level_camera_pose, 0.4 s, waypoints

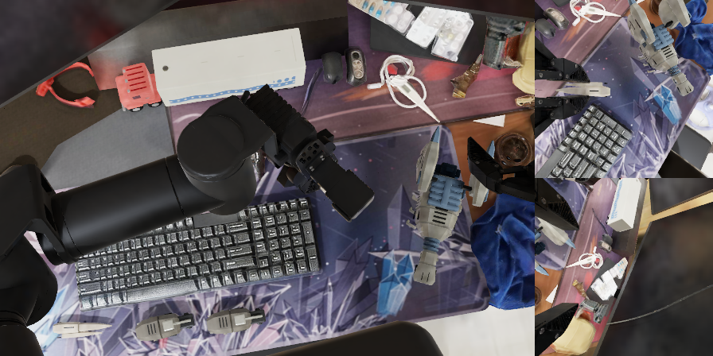R 323 887 264, -36 58 73, 90 1 44, 108. L 78 986 202, 26 97 -5, -70 15 -70, 22. Camera 1088, 0 98 20, 100 0 0
R581722316464558573590501544108 L519747300526597495430515430022

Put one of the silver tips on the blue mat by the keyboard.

L538751283519597483405514473000
